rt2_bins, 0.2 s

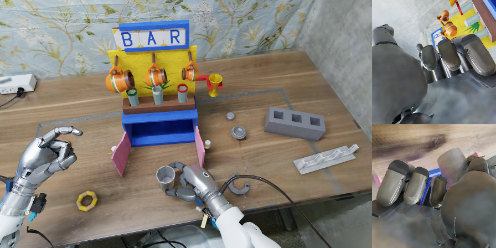R 408 23 58, 27 70 -66, -93 36 -1, 48, tips -58 -132 237, -58 -195 238, -22 -139 139, -2 -145 133, 13 -153 127. L 418 211 327, -16 -96 22, 98 -17 -2, 50, tips -57 141 219, -58 203 220, -21 150 135, -3 156 125, 14 163 110. Camera 108 26 793, 57 -12 -82, -20 -98 0

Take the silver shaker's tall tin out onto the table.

0 117 123 128 127 128 137 254 128 128 128 128 128 128 128 128 128 128 128 128 128 128 128 128 126 126 126 125 128 115 128 128 128 128 128 128 128 128 128 128 128 128 128 128 128
